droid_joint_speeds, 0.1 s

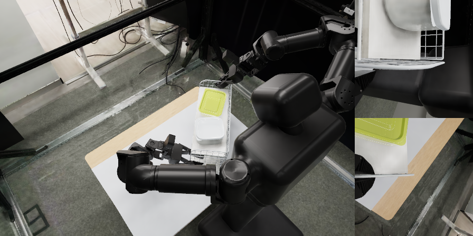R joints -123 -68 127 -125 -103 39 -11, 448 -180 225, 43 40 -81, 68 -74 0, 4. L joints 94 133 37 -84 59 -57 -70, 213 137 144, -70 -66 -26, -69 73 0, 29. Camera -112 520 1208, 45 -34 -83, -62 -79 0

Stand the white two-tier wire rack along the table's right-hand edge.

[0.01, 0.05, 0.01, 0.05, -0.06, 0.05, 0.01, 1.00, 0.02, 0.02, -0.01, -0.17, -0.27, 0.08, 0.33, 0.68]
